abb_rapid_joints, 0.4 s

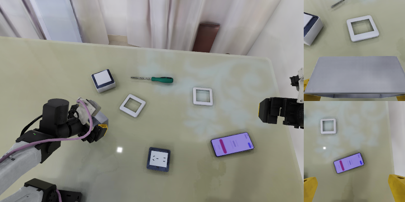R joints -13 76 99 -83 -5 -12, 274 -353 323, 49 -2 -87, 1 -100 3, 94. L joints -10 64 26 -8 20 18, 282 204 99, 60 -45 -67, -59 -81 1, 86. Camera 10 -17 804, 47 3 -88, 11 -99 2
T_ROB_R: MoveAbsJ [-12.6,76.4,98.5,-83.0,-5.2,-12.1], vmax, fine, tool0;
T_ROB_R: g_MoveTo 94.4;
T_ROB_L: MoveAbsJ [-9.9,63.7,26.3,-7.9,19.8,17.9], vmax, fine, tool0;
T_ROB_L: g_MoveTo 86.1;

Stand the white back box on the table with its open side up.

T_ROB_L: MoveAbsJ [-28.4,81.3,50.5,-43.6,-4.1,-16.3], vmax, fine, tool0;
T_ROB_L: g_MoveTo 75.2;
